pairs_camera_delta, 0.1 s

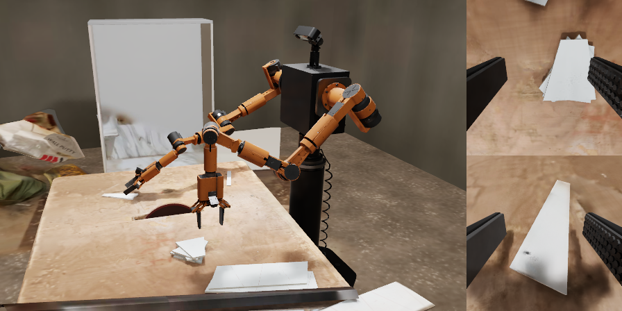R -502 160 2023, -81 58 9, -14 -34 93, 70. L -80 244 1511, -2 94 35, -94 10 -32, 71. Camera 882, 0 -94 -34

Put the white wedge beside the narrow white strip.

R: position x=-1 y=+0 z=-1 rotation rx=+0.1 ry=-0.1 rz=+0.2 grip=+2 | L: position x=+0 y=+0 z=+0 grip=+1
